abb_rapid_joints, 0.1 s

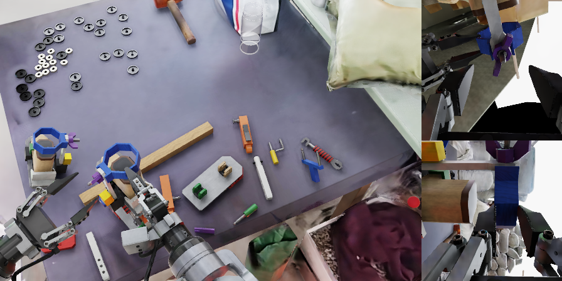R joints -63 81 -10 117 -99 -27 -25, 519 25 322, 98 21 -2, 1 4 100, 23. L joints 37 -47 -1 -78 133 24 -62, 527 110 324, 28 -94 18, 91 32 25, 60. Camera 107 52 1030, 50 -23 -84, -42 -91 0
T_ROB_R: MoveAbsJ [-63.3,80.6,-10.2,117.0,-98.5,-27.5,-24.9], vmax, fine, tool0;
T_ROB_R: g_MoveTo 23.3;
T_ROB_L: MoveAbsJ [37.2,-47.3,-0.5,-77.8,133.0,23.6,-61.8], vmax, fine, tool0;
T_ROB_L: g_MoveTo 60.0;

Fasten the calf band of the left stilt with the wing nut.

T_ROB_R: g_MoveTo 10.1;
T_ROB_L: MoveAbsJ [38.3,-46.1,-0.4,-79.4,128.8,15.5,-61.1], vmax, fine, tool0;
T_ROB_L: g_MoveTo 59.7;
